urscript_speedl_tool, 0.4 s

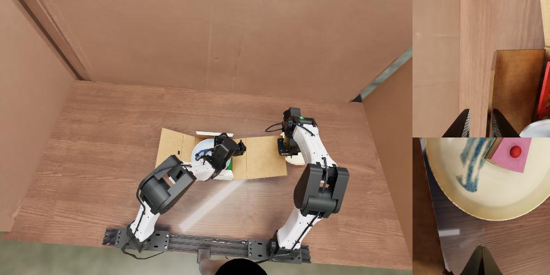R 381 829 335, 34 94 -3, 94 -34 -7, 0. L 99 844 422, 20 45 87, 1 88 -47, 17. Camera 932, 2 90 44, 100 -2 0

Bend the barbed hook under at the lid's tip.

speedl(in_tool([-0.001, 0.001, 0.004, -0.01, 0.01, 0.00]), a=5) # right
rq_move(255) # right
speedl(in_tool([0.001, 0.009, -0.026, -0.04, -0.01, 0.00]), a=5) # left
rq_move(190) # left
